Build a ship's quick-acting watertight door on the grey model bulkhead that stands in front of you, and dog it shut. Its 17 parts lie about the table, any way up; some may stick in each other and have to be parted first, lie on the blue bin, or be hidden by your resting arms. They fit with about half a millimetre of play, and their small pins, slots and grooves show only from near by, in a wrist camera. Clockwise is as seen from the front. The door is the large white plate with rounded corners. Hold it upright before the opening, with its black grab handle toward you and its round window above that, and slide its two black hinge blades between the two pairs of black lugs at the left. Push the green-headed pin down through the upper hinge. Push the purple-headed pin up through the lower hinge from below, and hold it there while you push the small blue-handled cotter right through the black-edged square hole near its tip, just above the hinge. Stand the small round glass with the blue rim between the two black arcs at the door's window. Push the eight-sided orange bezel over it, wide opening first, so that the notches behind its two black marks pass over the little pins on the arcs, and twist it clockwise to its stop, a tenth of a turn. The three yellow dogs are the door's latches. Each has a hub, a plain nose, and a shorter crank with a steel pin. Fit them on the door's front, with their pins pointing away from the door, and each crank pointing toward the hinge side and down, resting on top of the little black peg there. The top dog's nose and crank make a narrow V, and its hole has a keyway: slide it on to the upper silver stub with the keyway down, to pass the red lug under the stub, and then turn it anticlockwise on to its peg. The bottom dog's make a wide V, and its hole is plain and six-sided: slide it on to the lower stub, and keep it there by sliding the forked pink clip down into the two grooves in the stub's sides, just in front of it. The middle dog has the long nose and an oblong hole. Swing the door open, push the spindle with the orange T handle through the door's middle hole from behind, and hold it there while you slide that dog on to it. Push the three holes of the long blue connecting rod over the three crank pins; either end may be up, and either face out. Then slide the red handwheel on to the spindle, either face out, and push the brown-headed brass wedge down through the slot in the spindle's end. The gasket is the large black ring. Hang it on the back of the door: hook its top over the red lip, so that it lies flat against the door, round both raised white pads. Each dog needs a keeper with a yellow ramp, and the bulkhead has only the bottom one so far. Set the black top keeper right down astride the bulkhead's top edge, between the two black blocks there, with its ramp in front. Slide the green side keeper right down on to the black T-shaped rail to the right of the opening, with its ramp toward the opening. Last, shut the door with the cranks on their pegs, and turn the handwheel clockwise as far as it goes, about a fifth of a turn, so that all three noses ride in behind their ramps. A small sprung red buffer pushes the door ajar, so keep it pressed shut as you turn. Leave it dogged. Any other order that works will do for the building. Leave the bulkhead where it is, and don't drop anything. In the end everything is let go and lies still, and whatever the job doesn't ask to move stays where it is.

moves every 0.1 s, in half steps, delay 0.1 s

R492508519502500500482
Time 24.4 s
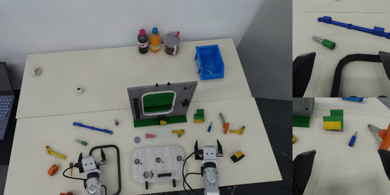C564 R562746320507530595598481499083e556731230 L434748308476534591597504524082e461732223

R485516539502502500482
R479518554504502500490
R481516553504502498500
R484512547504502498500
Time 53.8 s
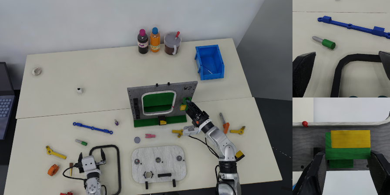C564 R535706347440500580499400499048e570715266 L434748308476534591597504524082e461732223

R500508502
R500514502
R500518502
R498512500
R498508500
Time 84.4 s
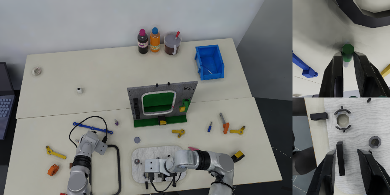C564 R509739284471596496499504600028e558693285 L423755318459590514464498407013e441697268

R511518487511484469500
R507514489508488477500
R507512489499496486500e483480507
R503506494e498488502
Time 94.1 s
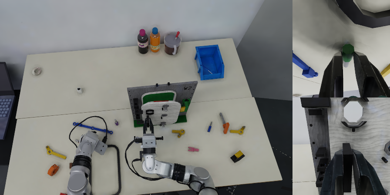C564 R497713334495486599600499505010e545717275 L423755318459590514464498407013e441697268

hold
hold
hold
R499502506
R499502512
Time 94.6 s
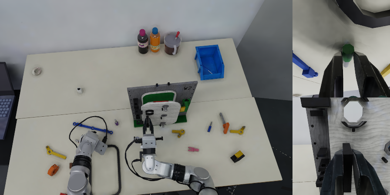C564 R496712333494486599600500506010e544717275 L423755318459590514464498407013e441697268

R500504518
R501502516
R501500510
R500498504
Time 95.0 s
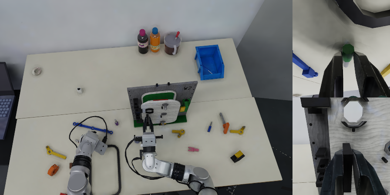C564 R496713335494486599600499506010e544717275 L423755318459590514464498407013e441697268

hold
hold
hold
hold
hold
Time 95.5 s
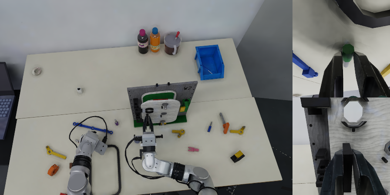C564 R496713335494486599600499506010e544717275 L423755318459590514464498407013e441697268

hold
hold
R499498506
R497498510
R497500508
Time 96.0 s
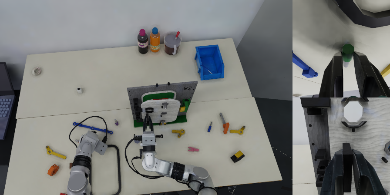C564 R496713336494486599600500506010e544716276 L423755318459590514464498407013e441697268

R498500504
hold
hold
hold
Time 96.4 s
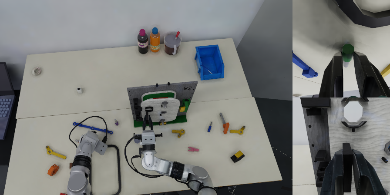C564 R496713337494486599600500506010e543716276 L423755318459590514464498407013e441697268

R499500506
R499500512
R499500512
R499500514
R499500516
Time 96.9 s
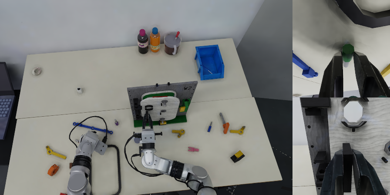C564 R496713338494486599600499506010e542716276 L423755318459590514464498407013e441697268

R499500514
R501500508
hold
hold
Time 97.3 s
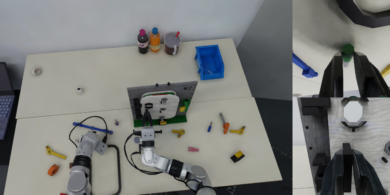C564 R495713340494486599600500506010e542715276 L423755318459590514464498407013e441697268

hold
L500480498
L500462498
L509454507507498495490
L517456514511496489490
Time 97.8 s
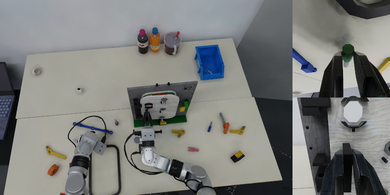C564 R495713340494486599600500506010e542715276 L422751318458590514464498407013e439696266

L528466519520494478490
L534472523527492472490
L540472528531490467490
L542470528533488465490
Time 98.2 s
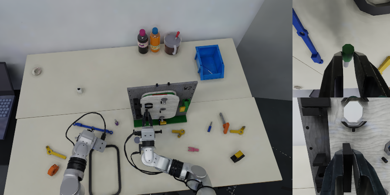C564 R495713340494486599600500506010e542715276 L426747320467592521468511406013e437694264

L542464528533488465490
L542460528533486465490
L538452527533486465490
L536448525533484465490
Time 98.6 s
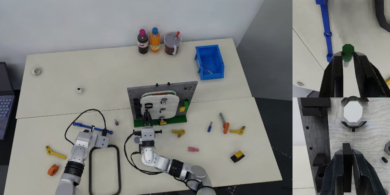C564 R495713340494486599600500506010e542715276 L432742323483592536480532408013e434693260

L536444525531484465490
L534440523531482467490
L530436523531482467490
L524436518531480467490
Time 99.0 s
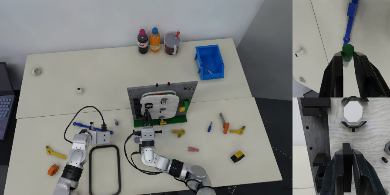C564 R495713340494486599600500506010e542715276 L437734327496586550497550413013e432693257

L524432518529480466490
L523430516529478466490
L519428514527476466490
L515430509527476466490
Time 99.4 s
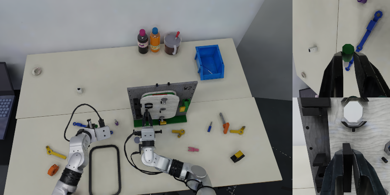C564 R495713340494486599600500506010e542715276 L441725330504578563518561423013e431693255

L511428507525474466490
L512428505523474466490
L510430503521472466490
L508434501519470468490
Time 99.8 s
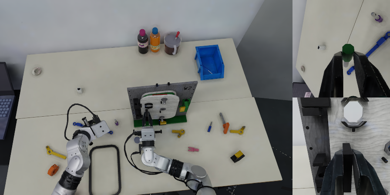C564 R495713340494486599600500506010e542715276 L443714331507568573542565436013e430693254

L510438497517470467490
L510438497515470465490
L516436495513472465490
L516434495511472465490
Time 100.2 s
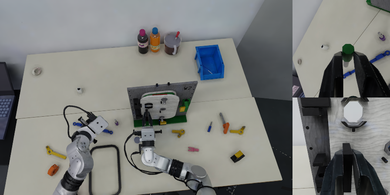C564 R495713340494486599600500506010e542715276 L446703331506559580567557453013e432693258

L530434497507474463490
L538436497506476460490
L560434503502484458490
L570434506500490456490
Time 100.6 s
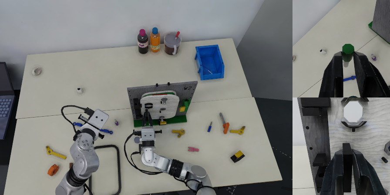C564 R495713340494486599600500506010e542715276 L452691332506553584582546465013e437689264

L584452505494502457490
L589470510491508463490
L579474515493508469490
L575480519492508473490
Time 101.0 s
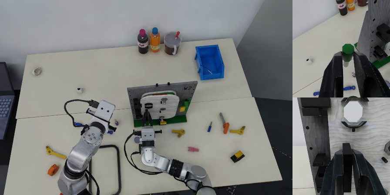C564 R495713340494486599600500506010e542715276 L466682334518551584590525466013e442680270

L568484520494508475490
L559488519496506478490
L547486516500504482490e514484505
L531486511501502488490e500482498
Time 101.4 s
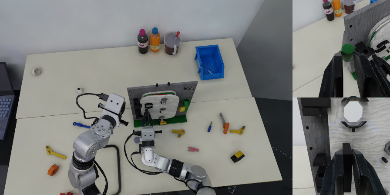C564 R495713340494486599600500506010e542715276 L478680338528551581592510462013e448678274

L529494509499504490490
L531502509497504490490
L527500508499504490490
L525496508499504492490
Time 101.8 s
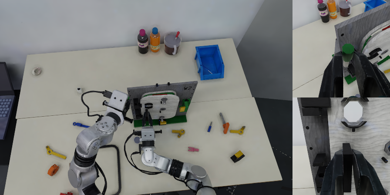C564 R495713340494486599600500506010e542715276 L482680340532551580592505461013e449676275

L521496508501502494490e502488498
L519498508499502494490e500488498
L524500506499504492490
L524498506499504492490
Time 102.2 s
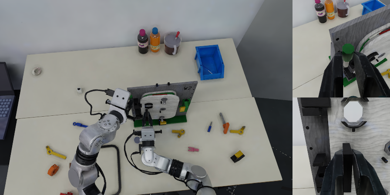C564 R495713340494486599600500506010e542715276 L483681341533552579592502461013e450676275

L518494502
L512492499
L510490499
L508490499
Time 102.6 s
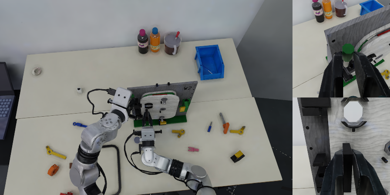C564 R495713340494486599600500506010e542715276 L485682342534552579592499461013e450676275

L508490499
L508490499
L508492499
L506494499
L502498498
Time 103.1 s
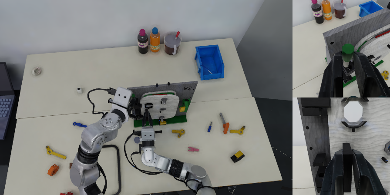C564 R495713340494486599600500506010e542715276 L486681342535551579592499460013e451675275

hold
hold
hold
hold
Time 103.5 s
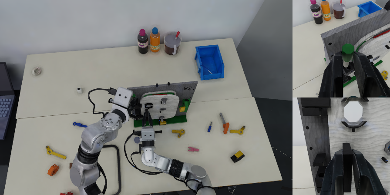C564 R495713340494486599600500506010e542715276 L486681342535551579591499459013e451675275

L502504500
L508506499498500502490
L508512499
L504516500
L500512500
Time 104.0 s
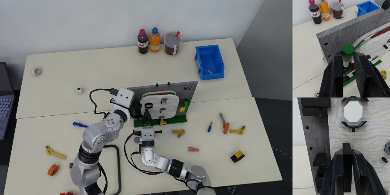C564 R495713340494486599600500506010e542715276 L487682341536551578591499459013e451676276

L500506500
hold
hold
hold
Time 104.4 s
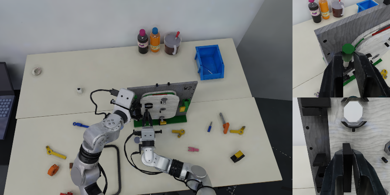C564 R495713340494486599600500506010e542715276 L487683341536551578591499459013e451677276

hold
L500506500
L500510500
L500512500
L500512500
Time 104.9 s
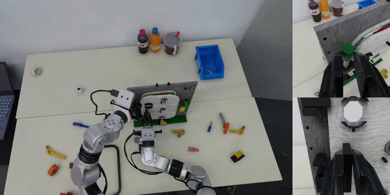C564 R495713340494486599600500506010e542715276 L487684341536552578591499459013e451678276

L500508500
hold
hold
hold
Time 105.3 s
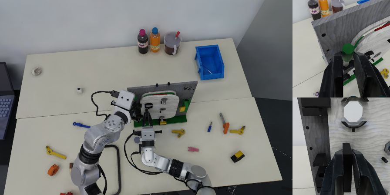C564 R495713340494486599600500506010e542715276 L487685341536552578591499459013e450679276

L500504500500500500506
L500510500
L500516500
L500512500
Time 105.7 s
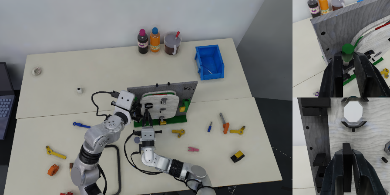C564 R495713340494487599600500506010e542715276 L487686341536552578591499459013e450680276

L502510500
L502502500
hold
hold
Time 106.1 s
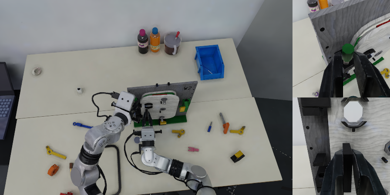C564 R495713340494487599600500506010e542715276 L487688341536551578591499459013e449681275

L500500500500500500514
L500500500500500500507
hold
hold
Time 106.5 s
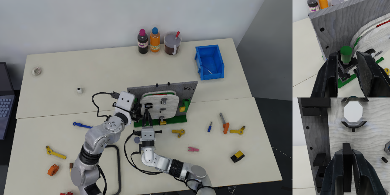C564 R495713340494487599600500506010e542715276 L487688341536551578591499459022e449681275

L502486504508500497500
L503474508517500493500
L503462510525500490500
L499456512527498490500
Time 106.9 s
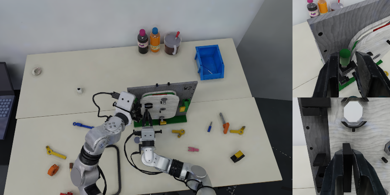C564 R495713340494486599600500506010e542715276 L488686342537547580591499458021e449682275

L497468508519498494500
L495482506510498497500
L494492503
L492496503
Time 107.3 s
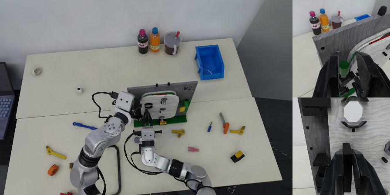C564 R495713340494486599600500506010e542715276 L489681343539538584591499458021e448683275

L492498503
L494498501
L496498502
hold
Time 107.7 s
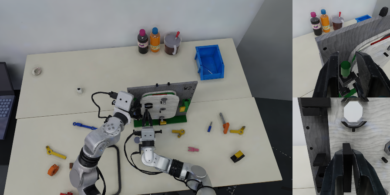C564 R495713340494486599600500506010e542715276 L488681343539537584591499459021e448683275

hold
hold
L500500500500500500479
L500500500500500500479
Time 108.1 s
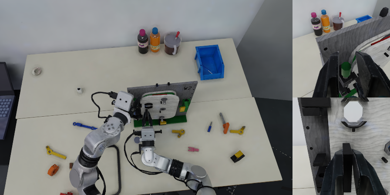C564 R495713340494486599600500506010e542715276 L488681343539537585591499459014e448683275

L500500500500500500493
hold
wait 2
L500510500
L498522500
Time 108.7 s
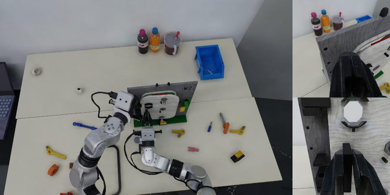C564 R495713340494486599600500506010e542715276 L488681343539537585591499459000e448684275

L500526500
L502520500
L502514500
L502518498
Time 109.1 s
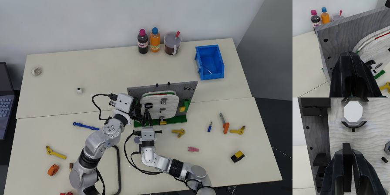C564 R495713340494487599600500506010e542715276 L488684344538536585591499459000e447686274

L502524498
L502528498
L502532498494502503500
L500532498494502503500
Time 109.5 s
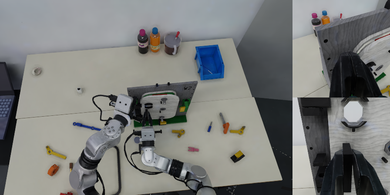C564 R495713340494487599600500506010e542715277 L488684344539533586591499460000e446688273

L500532496492502505500
L500530496492500505500
L500532496490500505500
L502530496490502505500
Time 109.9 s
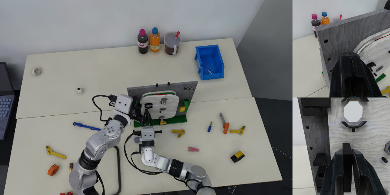C564 R495713340494487599600500506010e542715277 L488684344539532586591499459000e446688273

L504530496490502505500
L502528496492502503500
L502526496494502503500
L502524496494502503500
L500526498492500503500
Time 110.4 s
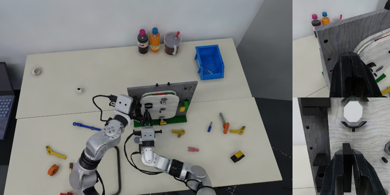C564 R495713340494487599600500506010e542715277 L488684344539532587591499460000e446688273

L500526498492500503500
L500526498492500503500
L502524496492502503500
L502524496492502503500
L502526496492502503500
L500524498493500505500
L500524498493500505500
L500516496492502503500
L502506496492502503500
L500496496494500503500
L502472498
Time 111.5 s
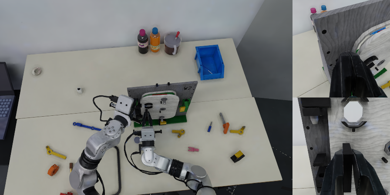C564 R495713340494486599600500506010e542715277 L487688343538537585591500459000e446688273

L504480500
L504488500505502494500
L506496501505502494500
L504496500506502497500
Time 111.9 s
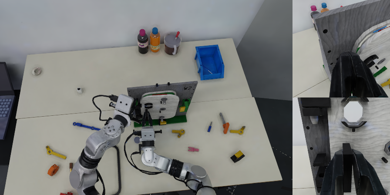C564 R495713340494486599600500506010e542715277 L487688343538539584591500459000e447687274

L504502500
L502508500
L502508500
L502508500
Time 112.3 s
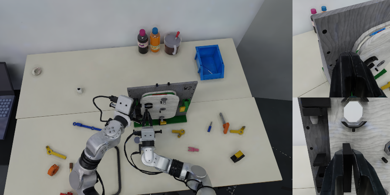C564 R495713340494486599600500506010e542715277 L487687343538536585591499459000e446689273

L502508498
L502508498
L502508498
L502508498
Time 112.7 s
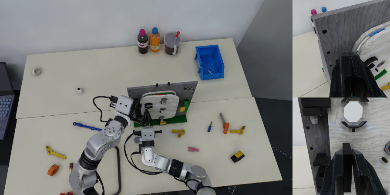C564 R495713340494486599600500506010e542715277 L487687343538535585591500459000e446689273

L502508498
L502508498
L500506500
L502504500
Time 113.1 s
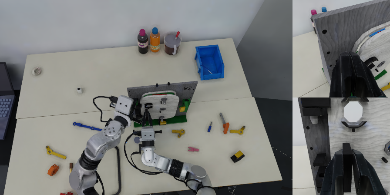C564 R495713340494486599600500506010e542715277 L487687343538535586591499459000e446689273

L502506500
L500506500
L502504500
L502504498
L502504500
L502504500
L500504500
L502504498
L498488498498500498531
L494472497500500498531
L471478485501496490521
L454480476506496478500
L449478461510496475500
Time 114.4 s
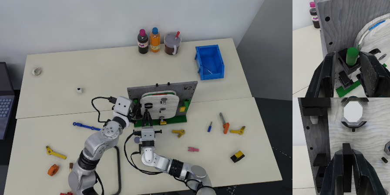C564 R495713340494486599600500506010e542715277 L485691341539540583591497459030e444690271

L444474457514494477500
L458470458514498479500
L459474460513496485500
L457484462511494489500
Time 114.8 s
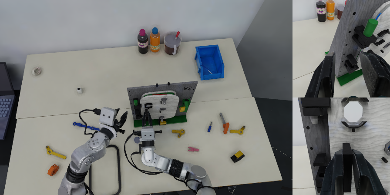C564 R495713340494486599600500506010e542715277 L474695334539537584592488463030e436696262

L451496460509494491500
L454502476509490491500e484528456
L456514494505488492500e495530469
L451518506505484494500
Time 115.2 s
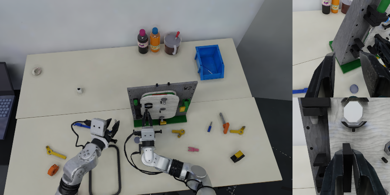C564 R495713340494486599600500506010e542715277 L466703327537538585593481468030e431701252

L448530516504480498500
L454534526506478497500
L457534530506480497500
L459542531506480501500
